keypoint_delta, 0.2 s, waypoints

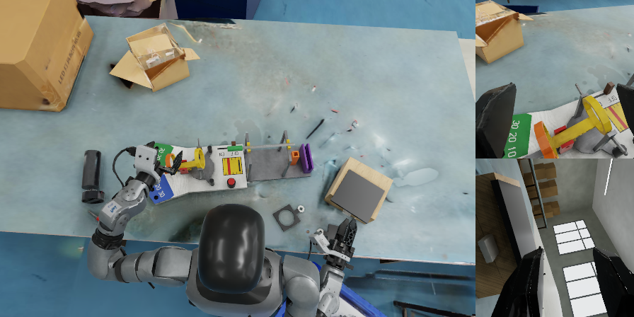R 332 854 163, 41 -12 91, 10 -98 -17, 38. L -181 759 341, 33 29 90, 94 -4 -33, 80. Camera 983, 2 92 38, 100 -2 0

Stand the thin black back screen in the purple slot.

R488508508513500492507508497
